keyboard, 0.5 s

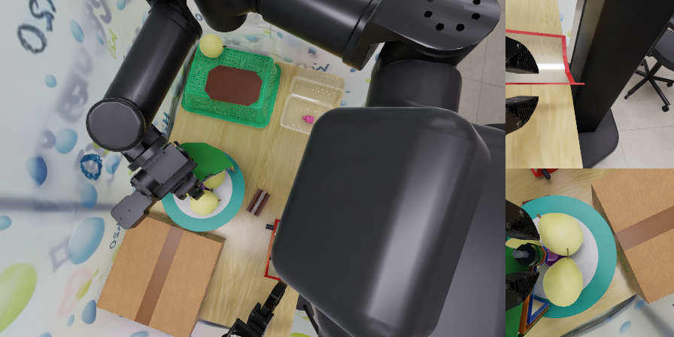R -160 679 64, -3 100 -2, -71 -1 70, 38. L 90 888 -243, 54 69 47, -18 65 -74, 27. Camera 973, 0 99 16, 100 0 0

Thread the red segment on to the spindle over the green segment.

R> z2 L> d10 f12 w11
